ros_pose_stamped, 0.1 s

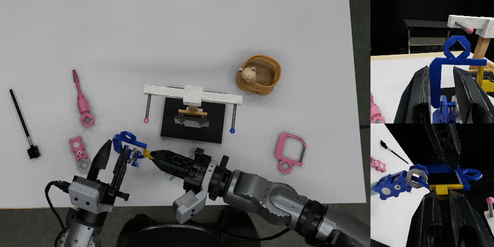R 207 50 181, 37 92 -9, 37 -6 93, 11. L 221 119 197, 94 -34 4, -34 -93 11, 24. Camera 109 0 1028, 18 0 -98, -1 -100 0
right_pose: {position: {x: 0.2070, y: 0.0500, z: 0.1812}, orientation: {x: 0.271, y: 0.687, z: 0.675, w: 0.005}}
right_gripper: {position: 0.0114}
left_pose: {position: {x: 0.2208, y: 0.1185, z: 0.1970}, orientation: {x: 0.688, y: -0.079, z: 0.703, w: 0.163}}
left_gripper: {position: 0.0236}

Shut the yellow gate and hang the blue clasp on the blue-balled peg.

right_pose: {position: {x: 0.2053, y: 0.0500, z: 0.1837}, orientation: {x: 0.266, y: 0.685, z: 0.678, w: -0.001}}
right_gripper: {position: 0.0000}
left_pose: {position: {x: 0.2060, y: 0.1262, z: 0.1874}, orientation: {x: 0.702, y: -0.074, z: 0.691, w: 0.155}}
left_gripper: {position: 0.0238}
